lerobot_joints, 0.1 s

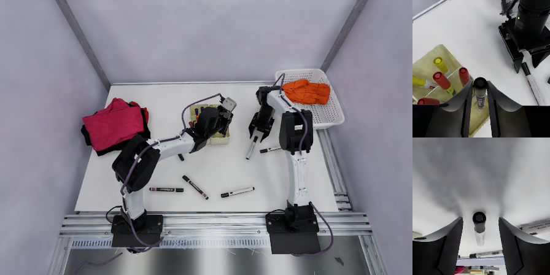R joints 8 140 116 -75 -5 33, 398 -214 15, -16 7 -98, -43 -90 1, 46. L joints -44 109 69 20 -3 2, 403 -67 161, 72 -61 -32, -66 -75 -3, 18. Camera -160 16 970, 51 1 -86, 0 -100 -2
{"right_j1.pos": 7.7, "right_j2.pos": 140.4, "right_j3.pos": 116.2, "right_j4.pos": -75.2, "right_j5.pos": -4.6, "right_j6.pos": 32.8, "right_grip.pos": 55, "left_j1.pos": -43.7, "left_j2.pos": 108.6, "left_j3.pos": 69.0, "left_j4.pos": 20.3, "left_j5.pos": -3.2, "left_j6.pos": 1.7, "left_grip.pos": 22}

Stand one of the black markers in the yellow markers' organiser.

{"right_j1.pos": 7.7, "right_j2.pos": 140.4, "right_j3.pos": 116.3, "right_j4.pos": -75.2, "right_j5.pos": -4.6, "right_j6.pos": 32.8, "right_grip.pos": 56, "left_j1.pos": -43.6, "left_j2.pos": 108.5, "left_j3.pos": 69.2, "left_j4.pos": 20.3, "left_j5.pos": -3.2, "left_j6.pos": 1.7, "left_grip.pos": 17}
